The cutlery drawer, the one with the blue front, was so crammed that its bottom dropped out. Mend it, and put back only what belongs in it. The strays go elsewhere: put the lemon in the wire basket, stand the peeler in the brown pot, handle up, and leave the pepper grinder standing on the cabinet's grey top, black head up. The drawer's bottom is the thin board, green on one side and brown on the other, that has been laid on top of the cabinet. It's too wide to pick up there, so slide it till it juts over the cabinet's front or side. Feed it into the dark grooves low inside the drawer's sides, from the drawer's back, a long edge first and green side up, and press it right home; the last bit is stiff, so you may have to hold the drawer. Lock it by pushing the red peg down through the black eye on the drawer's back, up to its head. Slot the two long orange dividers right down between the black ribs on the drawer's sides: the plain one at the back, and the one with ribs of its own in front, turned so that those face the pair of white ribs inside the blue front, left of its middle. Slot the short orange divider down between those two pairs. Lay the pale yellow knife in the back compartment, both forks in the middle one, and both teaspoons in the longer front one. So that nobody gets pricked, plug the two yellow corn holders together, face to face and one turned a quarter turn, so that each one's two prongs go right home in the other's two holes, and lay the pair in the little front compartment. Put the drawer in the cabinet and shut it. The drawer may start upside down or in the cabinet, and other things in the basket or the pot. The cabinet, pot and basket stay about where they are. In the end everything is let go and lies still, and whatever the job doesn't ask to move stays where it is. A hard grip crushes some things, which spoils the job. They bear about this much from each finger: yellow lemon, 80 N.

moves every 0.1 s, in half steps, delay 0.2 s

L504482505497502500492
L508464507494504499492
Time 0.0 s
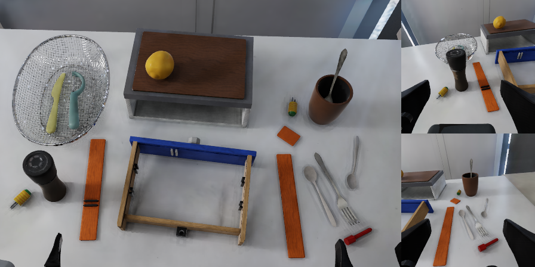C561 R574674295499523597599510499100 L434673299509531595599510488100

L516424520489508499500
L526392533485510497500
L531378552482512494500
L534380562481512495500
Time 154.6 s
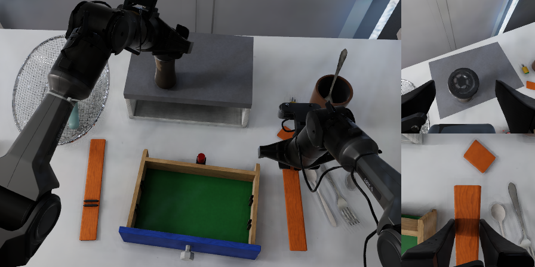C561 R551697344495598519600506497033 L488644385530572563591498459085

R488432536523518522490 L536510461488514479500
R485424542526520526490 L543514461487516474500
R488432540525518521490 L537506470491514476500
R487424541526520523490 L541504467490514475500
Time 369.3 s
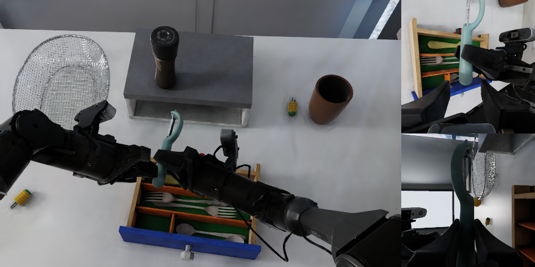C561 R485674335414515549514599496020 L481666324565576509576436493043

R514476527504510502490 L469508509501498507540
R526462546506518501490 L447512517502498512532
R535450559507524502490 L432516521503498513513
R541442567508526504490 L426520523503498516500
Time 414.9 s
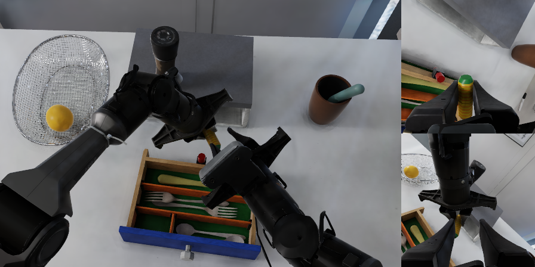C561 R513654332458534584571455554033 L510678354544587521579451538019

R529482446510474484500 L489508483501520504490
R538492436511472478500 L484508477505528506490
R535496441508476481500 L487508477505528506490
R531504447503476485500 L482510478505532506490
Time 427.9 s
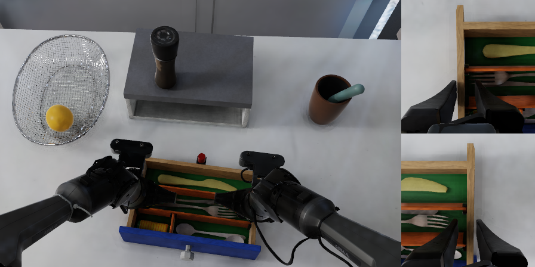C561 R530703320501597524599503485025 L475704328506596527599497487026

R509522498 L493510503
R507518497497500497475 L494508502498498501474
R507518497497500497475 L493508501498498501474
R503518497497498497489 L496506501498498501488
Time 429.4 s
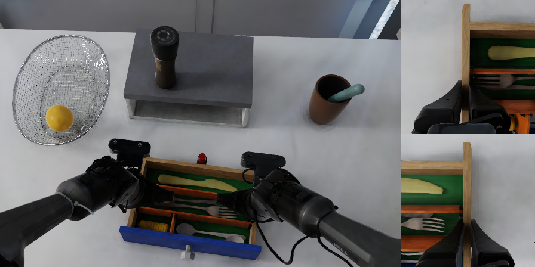C561 R532704320502597524599501485009 L474705329506596527599498488009

R500508500 L500498500
R500502500 L501492502500500500492
R498492501 L500482503
R497480505 L499470506
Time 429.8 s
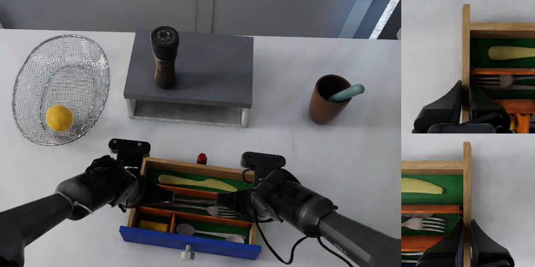C561 R532704320502597524599501485009 L474705329506596526599497488009

R492476519500498500492 L494466518
R486472534501496502492 L488462530503496500492
R479474557503494503492 L482464548504496499492
R478478572504494502492 L478468559504494499492
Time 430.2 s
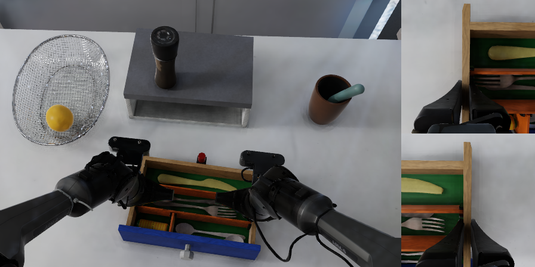C561 R531703320503598522599500485009 L474704330505597525599498488009

R476482578503494500492 L476472566504494499492
R476482576503494500492 L477474564504494499492
R483484555503494500492 L485474545504496499492
R488484546 L487476538504496499492
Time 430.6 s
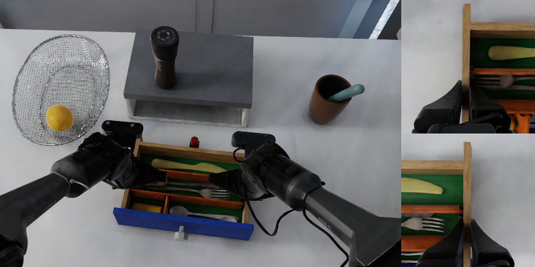C561 R527702331502597522599501487009 L470703339504597525600498491009

R490484542 L490476536
R490484542503496503492 L490474536
R493484529 L496474527
R496484527 L497474525
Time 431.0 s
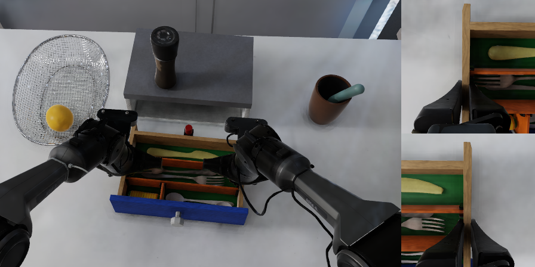C561 R525702338502598522599500489009 L467703345504597525600498492009

R497484528 L500474526506498498492
R497482531 L500474528506498498492
R497482531 L501474527507498499492
R498484530 L501474527507500499492
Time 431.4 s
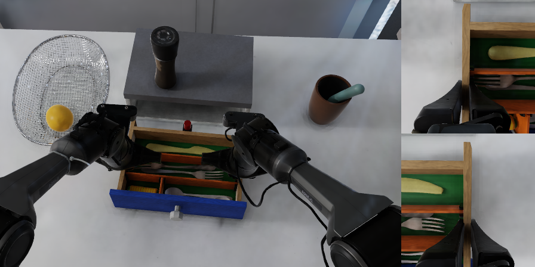C561 R525703341502598521599500490009 L467704348504597524600498493009

R498482527 L502474524507500499492
R499482521 L502472522
R499482518 L502472519
R500482516 L503472516
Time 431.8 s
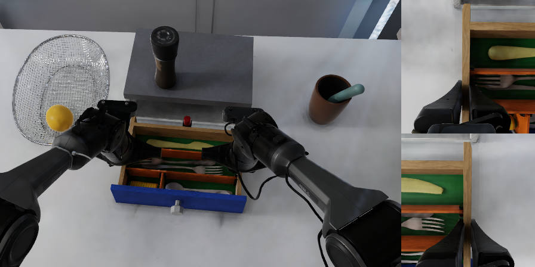C561 R525704344502598522600500490009 L467704350504597524600498494009

R497482512 L503472513
R498480510 L502470512
R498480510 L500470510
R498480510 L500472510
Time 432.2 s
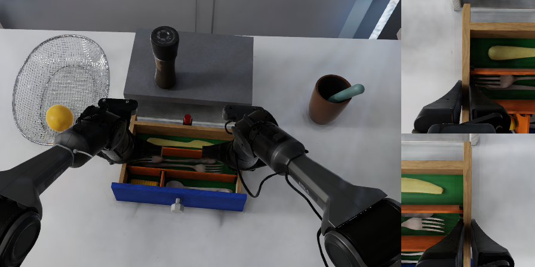C561 R525704345502598521600500490009 L467705351504597524600498494009

R498480510 L500470510
R498480510 L500470510
R498480510 L500472510
R498482510 L500472510
R498484510 L500472510
R496486508 L500472510
R495488507 L499472508
R495488507 L499474508
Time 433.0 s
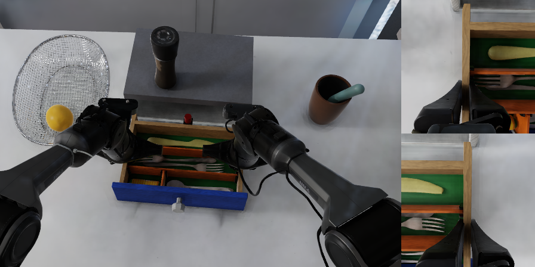C561 R525703345502598521600500491009 L467704351504597524600497494009

R497490505 L501478507
R497492503 L501480507
R497492503 L499480506
R497492503 L499480506
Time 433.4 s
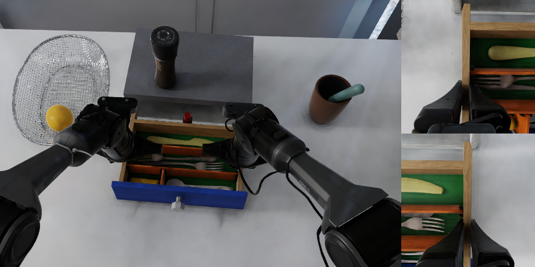C561 R525702346502598522600500491009 L467703352504597525600497494009

R497492503 L501480507
R497492503 L501480507
R497492503 L499480506
R498492504 L501480507
R497494503 L501480507
R497494503 L501482507
R497494503 L501482504
R497494503 L501482504
R498494504 L501482507
R498494504 L499484508
R498494507 L500486510
R499494511 L500486510503500500492
R500494513 L500488513
R498494514 L500490516
R498498517 L501494517
R498500520 L499496518
R498502517 L498498517
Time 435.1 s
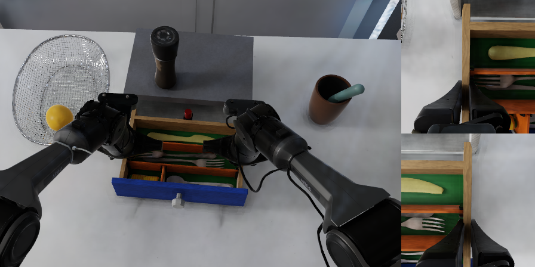C561 R525701347501597523600501491009 L467702353504597526600497494009

R498502517 L498498517
R499502518 L499498518
R498502517 L498498517
R498502517 L498498517
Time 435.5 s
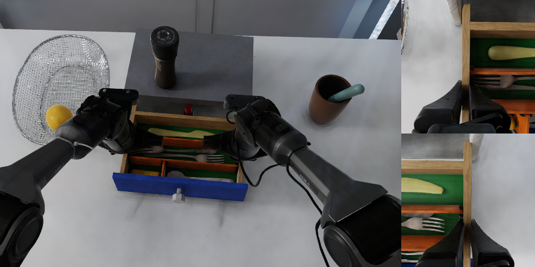C561 R525701350501597523600501491009 L468702356504596526600498494009

R499500518 L501498517
R501500517 L501498517
R501500517 L503498516
R501500517 L501498517
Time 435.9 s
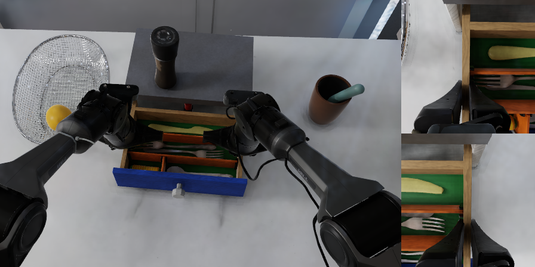C561 R525701353501597523600501491009 L467702359504596526600498494009

R501502517 L503498516
R501502517 L501498517
R501500517 L501500517
R501500517 L503498516
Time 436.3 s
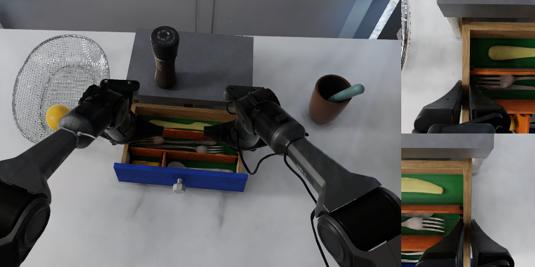C561 R525701355501597523600501491009 L468702361504596526600498494009

R501500517 L503498516
R501500517 L501498517
R501500514 L501498514
R500500510 L502498512
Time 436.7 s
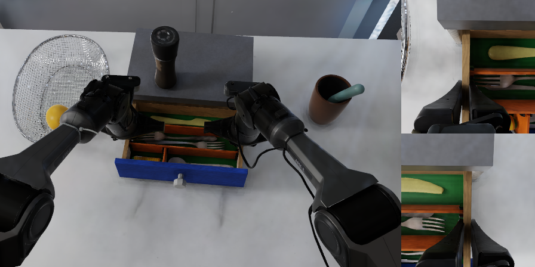C561 R526701358501597523600501491009 L468702364504596526600498494009

R499502508 L502500509
R499502506 L501500507
R501502504
R500500503
